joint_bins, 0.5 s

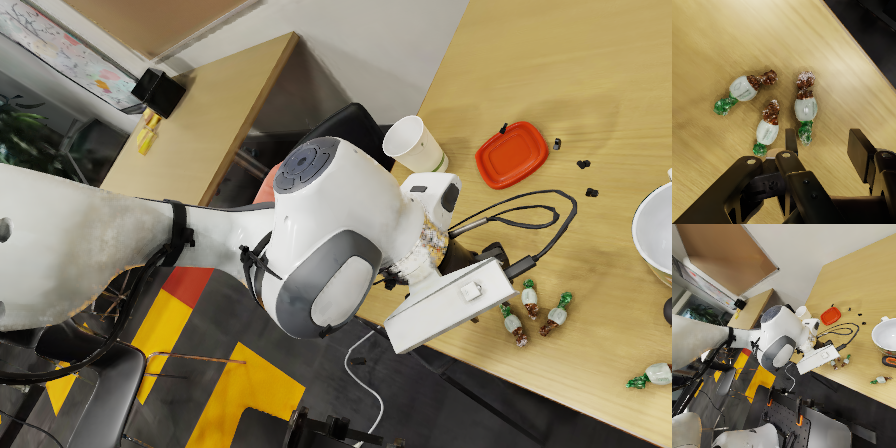R joints -26 18 -2 -143 -1 161 -59, 409 -215 66, -3 -1 -100, -53 85 1, 42. Camera 229 -514 604, 37 71 -60, 26 -70 -67

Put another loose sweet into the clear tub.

125 132 127 128 127 132 125 123
